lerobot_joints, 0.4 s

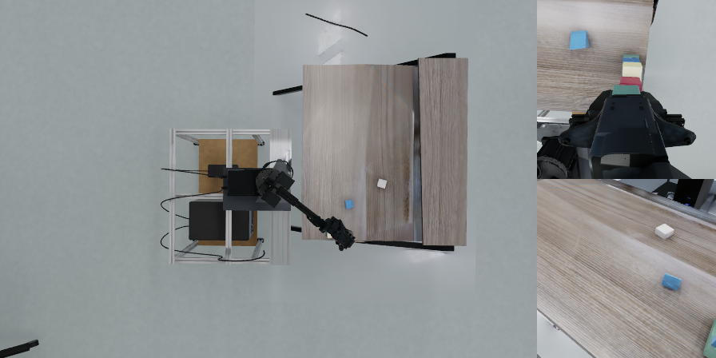R joints -37 -1 14 1 77 -41, 236 -170 150, -1 0 -100, 6 -100 0, 30. Camera 55 17 1978, -3 0 -100, 100 1 -3
{"j1.pos": -37.1, "j2.pos": -0.6, "j3.pos": 14.4, "j4.pos": 0.7, "j5.pos": 76.5, "j6.pos": -41.3, "grip.pos": 58}

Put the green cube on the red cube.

{"j1.pos": -37.6, "j2.pos": 0.1, "j3.pos": 13.9, "j4.pos": 0.7, "j5.pos": 76.9, "j6.pos": -40.8, "grip.pos": 25}
